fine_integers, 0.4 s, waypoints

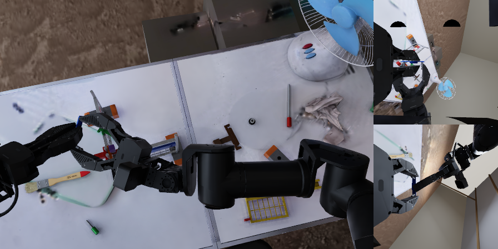R 496 163 255, 68 70 -19, 70 -56 45, 71. L 505 171 260, 38 -80 -46, -72 -57 40, 16. Camera 150 21 1112, 32 -11 -94, -33 -94 0
49625,16305,25519,-18246,-13543,-18595,7073,50535,17101,25973,20770,-7077,9332,1649

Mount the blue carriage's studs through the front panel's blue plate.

49623,16318,25533,-18237,-13554,-18602,2997,50556,17287,25944,20831,-7071,9383,1998
